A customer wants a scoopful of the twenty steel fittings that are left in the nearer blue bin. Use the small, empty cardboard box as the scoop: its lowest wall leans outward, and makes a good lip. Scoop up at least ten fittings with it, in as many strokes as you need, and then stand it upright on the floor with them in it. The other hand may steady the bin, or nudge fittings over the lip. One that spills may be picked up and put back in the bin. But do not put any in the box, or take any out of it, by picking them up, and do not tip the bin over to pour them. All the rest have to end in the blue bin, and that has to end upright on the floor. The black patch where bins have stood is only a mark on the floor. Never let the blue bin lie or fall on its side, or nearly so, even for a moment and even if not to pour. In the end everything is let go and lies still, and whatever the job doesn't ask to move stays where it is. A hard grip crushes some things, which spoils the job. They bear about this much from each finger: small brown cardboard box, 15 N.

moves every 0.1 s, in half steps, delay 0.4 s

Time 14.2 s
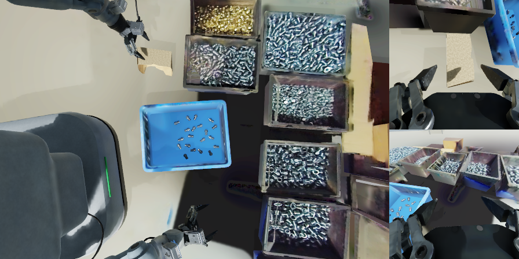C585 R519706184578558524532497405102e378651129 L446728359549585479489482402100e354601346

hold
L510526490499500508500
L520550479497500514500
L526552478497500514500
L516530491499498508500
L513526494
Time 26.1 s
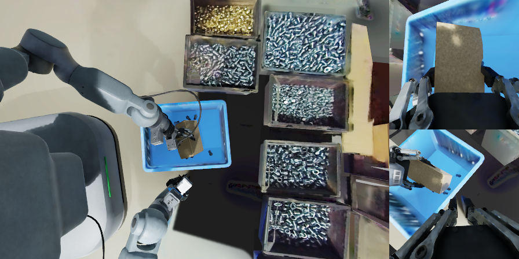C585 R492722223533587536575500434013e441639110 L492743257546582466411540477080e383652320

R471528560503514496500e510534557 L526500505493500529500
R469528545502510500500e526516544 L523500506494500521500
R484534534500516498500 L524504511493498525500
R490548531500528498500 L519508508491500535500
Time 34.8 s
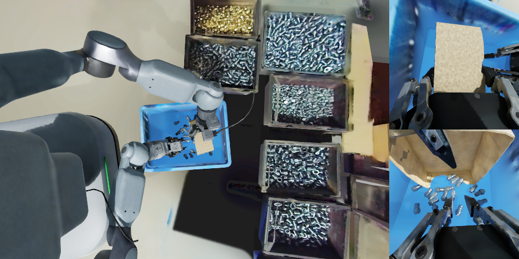C585 R488756254558580514524500403029e436664160 L506745261494588453405481475079e431646316

R490488508 L496504499
L496506499
L496506499
L496506501
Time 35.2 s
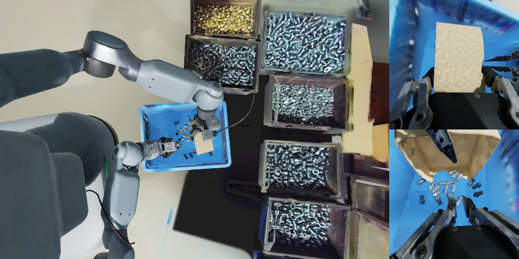C585 R482751254556582513524499403015e434664158 L506745261494588453405481475079e431646316

L496504501
L496504501
L496504499
L496504499
R486510489499506508500 L496504499
R473522479497510516500 L496504499
R470526474496512520500 L496504499
R474524475496512520500 L496506499
R490530488498506510500 L496506499
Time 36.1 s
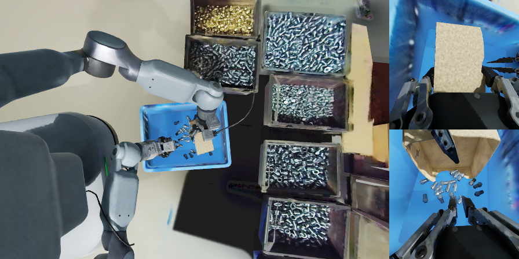C585 R481751254555583514524500403014e434664158 L506745261494588453405481475079e431646316

R502538498 L496506501
R514530503498498500500 L496506501
R519514506 L496504501
R530502516501494494500 L496504501
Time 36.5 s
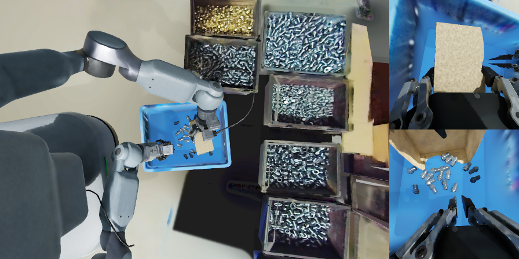C585 R475756250544589509518501402014e432665157 L506745261494588453405481475079e431646316

R535500521502492490500 L496504499
R537502519500490490500 L496504499
R537500521502490490500 L496504499
R539500520502490490500 L496504499
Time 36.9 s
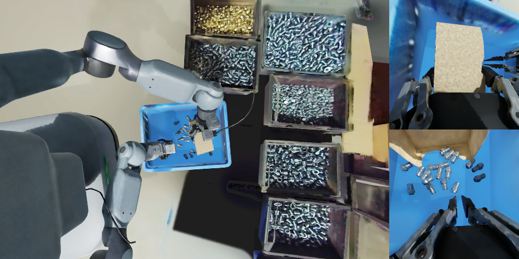C585 R477761251544589509519501402014e433665160 L506745261494588453405481475079e431646316

R537502519502490490500 L496504499
R537500521502490490500 L496504499
R537500519502492490500 L496504499
R539500521502492488500 L496504499
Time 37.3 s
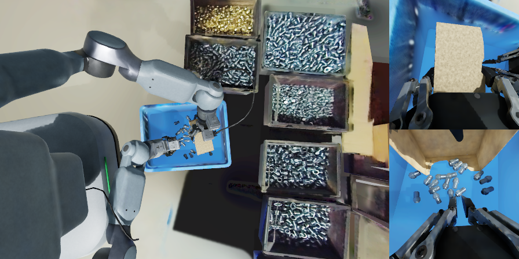C585 R483761256549586514526501403014e436664162 L506745261494588453405481475079e431646316

R539500521502490488500 L496506501
R530494516502492488500 L496506501
R527486509503496486500 L496506501
R522484512505494483505 L496506501
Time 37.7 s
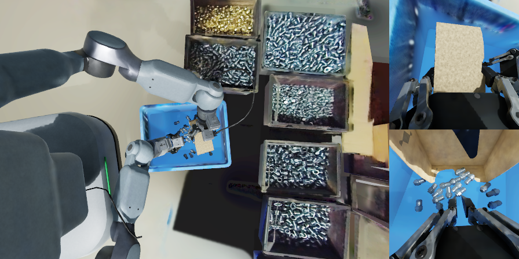C585 R490761260553583519533501406014e439663164 L506745261494588453405481475079e431646316

R526484515508494479505 L496506501
R506480499500500498509 L496504501
R485478483493506517506 L496504501
R466474487495508515500 L496504499
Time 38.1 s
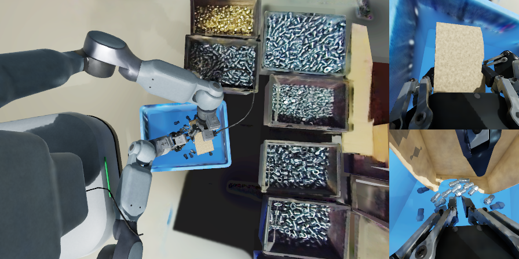C585 R495759263559577524538500407015e441663165 L506745261494588453405481475079e431646316

R455482490499508508500 L496504499
R446498486499506508500 L496504499
R458500486499506506500 L496504499
R473498493 L496502499
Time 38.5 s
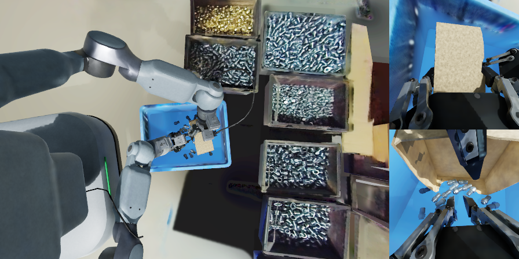C585 R494756262558578522537499407023e441662163 L506745261494588453405481475079e431646316

R475478491500504502490 L496502499
R474458487499504504490 L496504499
R480466498501502504493 L496504499
R495484503 L496504499
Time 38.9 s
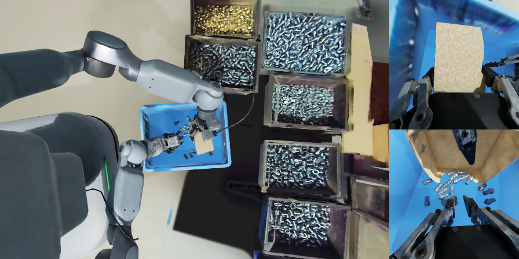C585 R485755260555581519533500406023e437663161 L506745261494588453405481475079e431646316

R504498499 L496504501
R503500496 L496504501
L496504501
R502500498 L496504499
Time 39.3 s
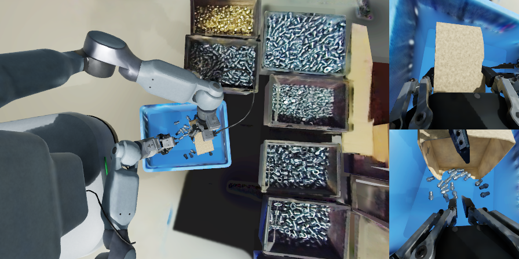C585 R480750259554582518532500405014e436664159 L506745261494588453405481475079e431646316

L496504499
L496504501
L496504501
R498508524498488502500 L496504499
R493516548497474506500 L496504499
R493518562497468506500 L496502501
R493520558495468505500 L496502501
R491522557495468507500 L496502499
R493520558497468506500 L496502499
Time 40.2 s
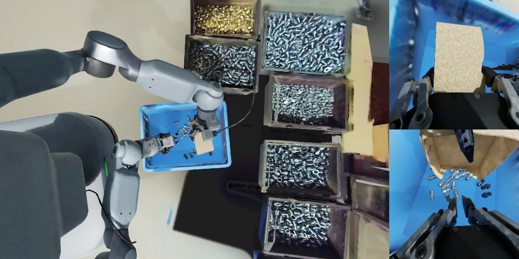C585 R479751261551583520537500407014e437663160 L506745261494588453405481475079e431646316

R502530531498482502500 L496504499
R507542505 L496504499
R514532492498502500500 L496504499
R522516490 L496504501
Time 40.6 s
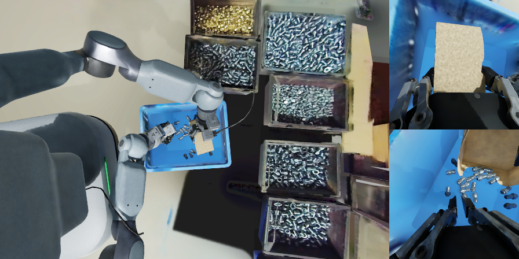C585 R477755274541586529557501418014e443662166 L506745261495588453405481475079e431646316

R529502495503506496500 L496504501
R540498493506510491500 L496504501
R539500489506510489500 L496504499
R535504486506510489500 L496504499
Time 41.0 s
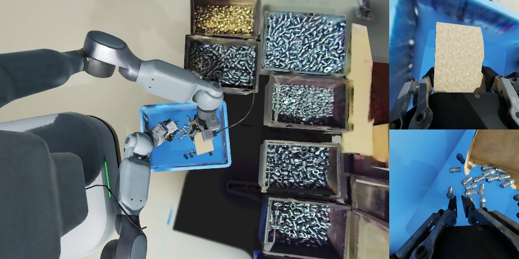C585 R479761275539587530561500421014e445661170 L506745261495588453405481475079e431646316

R536506484506512489500 L496502501
R535506486506512491500 L496502501
R529500489506506489500 L496502499
R526490491507502487500 L496504499
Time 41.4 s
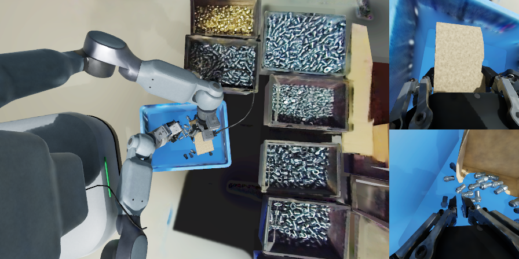C585 R485760275546583531556500417014e445661169 L506745261495588453405481475079e431646316

R522488490507502485505 L496504499
R522486492509504483505 L496504501
R496482499500500500509 L496504501
R471480503491496517506 L496504501
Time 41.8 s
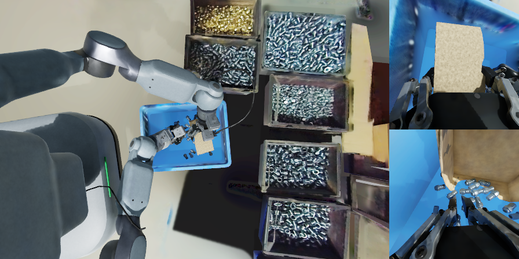C585 R492760273555577532550500414014e444662169 L506745261495588453405481475079e431646316

R464474497495504513500 L496502501
R463482479499514508500 L496502501
R454500461496516509500
R461500470499512508500 L496502499
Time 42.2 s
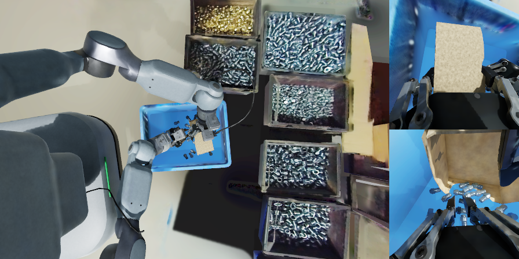C585 R493758270557576531549499413021e443662166 L506745261495588453405481475079e431646316

R471496478499510504500 L496502499
R482498486500506502500 L496502499
R479478490501506504491 L496504499
R476456487499508504491 L496504499
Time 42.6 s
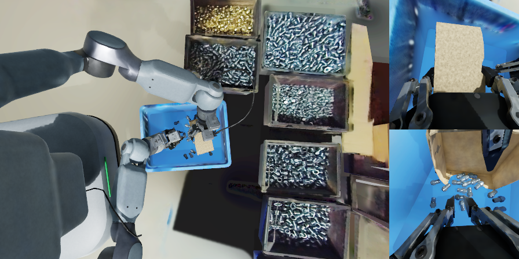C585 R486756265554580525542499409023e440663163 L506745261495588453405481475079e431646316

R480466496502504502493 L496504501
R489486506 L496504501
L496504501
L496504501
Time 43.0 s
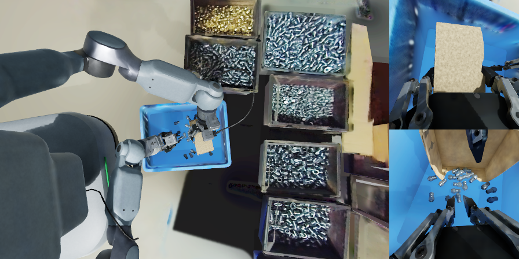C585 R482753261554582520537499407018e438663161 L506745261495588453405481475079e431646316

L496504501
L496502501
L496502501
L496502499
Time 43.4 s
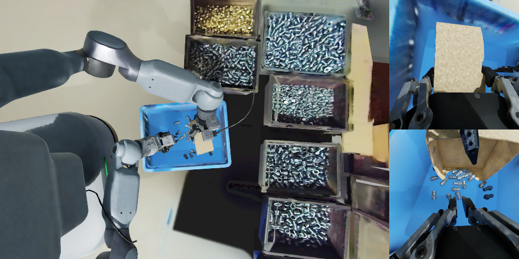C585 R480750261553582521536500407014e437663160 L506745261495588453405481475079e431646316

R486512522497490506500 L496502499
R470524539493482513500 L496504499
R466526549493478515500 L496504499
R469528547493476513500 L496504501
R485538524495486507500 L496504501
R502546502 L496504501
R516534489496502499500 L496502501
R525514486 L496502501
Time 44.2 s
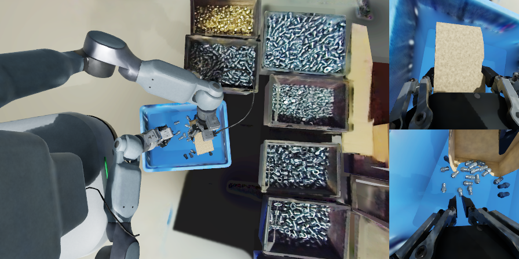C585 R474754269543587524547501412014e439663165 L506745261495588453405481475079e431646316

R532500494501504496500 L496502499
R538500491503506493500 L496502499
R539504485504506491500 L496504499
R540504483501506492500 L496504499
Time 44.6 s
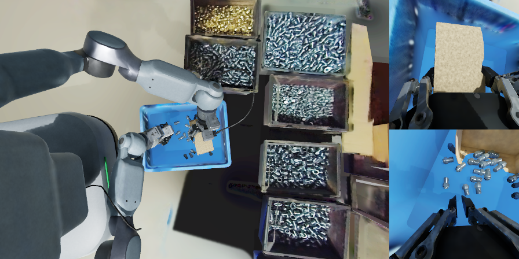C585 R474761270540589524550500413014e440663168 L506745261495588453405481475079e431646316

R539502485501506492500 L496504501
R543500486504506491500 L496504501
R542504483502506490500 L496502501
R540504483502506490500 L496502501
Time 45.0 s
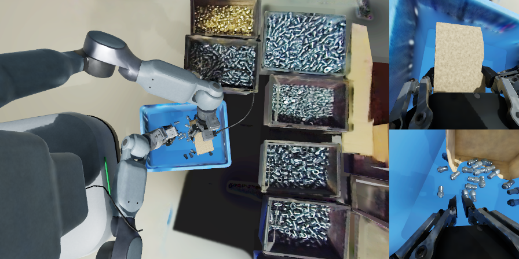C585 R480761269545586524547501412014e441663168 L506745261495588453405481475079e431646316

R539502487503506493500 L496502499
R541500485503506493500 L496502499
R539494485502506488500 L496504499
R533490486503504484500 L496504499
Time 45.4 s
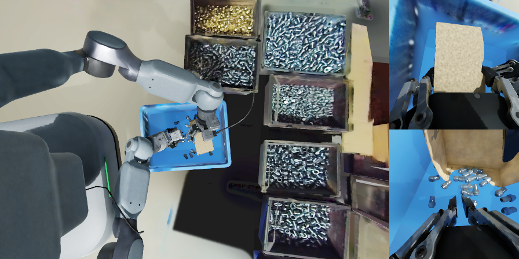C585 R487761267551583525543500410014e441662167 L506745261495588453405481475079e431646316

R527488489505504483505 L496504501
R525490486506504481505 L496504501
R499486494498500500509 L496504501
R471480501490496519506 L496504501
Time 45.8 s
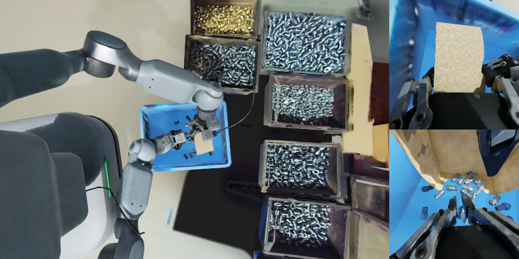C585 R494760265557578525540501408014e442662166 L506745261495588453405481475079e431646316

R457474500495502515500 L496504501
R455482490499508508500 L496504501
R445502478498508510500 L496504501
R457502480499508508500 L496502501
